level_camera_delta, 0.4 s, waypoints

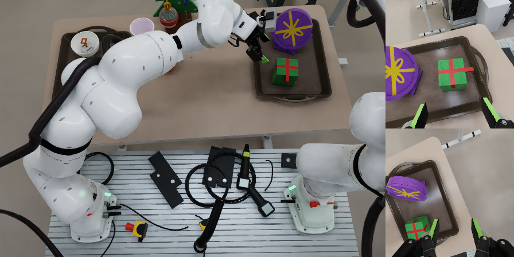R 559 805 745, 5 98 17, 95 0 -30, 60. L 252 940 682, 66 75 -9, -13 -1 -99, 88. Camera 1105, -1 93 38, 100 1 0

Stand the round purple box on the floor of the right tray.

done
